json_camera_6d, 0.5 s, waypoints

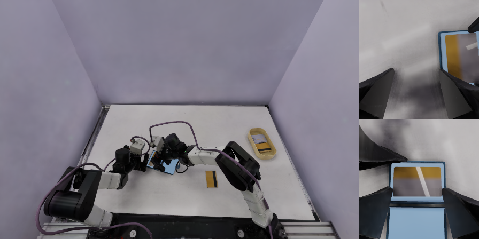R -112 210 925, -77 19 60, 32 -71 63, 85. L -213 209 933, 26 -27 93, 93 31 -17, 81. Camera 857, -1 -66 -75
{"right": {"position": [-0.112, 0.210, 0.925], "rotation": [-0.549, -0.676, -0.491, 0.315, -0.712, 0.627], "gripper": 0.085}, "left": {"position": [-0.213, 0.209, 0.933], "rotation": [0.242, -0.911, -0.334, 0.935, 0.311, -0.172], "gripper": 0.081}}

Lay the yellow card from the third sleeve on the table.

{"right": {"position": [-0.100, 0.215, 0.922], "rotation": [-0.552, -0.681, -0.481, 0.315, -0.705, 0.635], "gripper": 0.081}, "left": {"position": [-0.213, 0.210, 0.935], "rotation": [0.243, -0.912, -0.331, 0.934, 0.311, -0.174], "gripper": 0.082}}
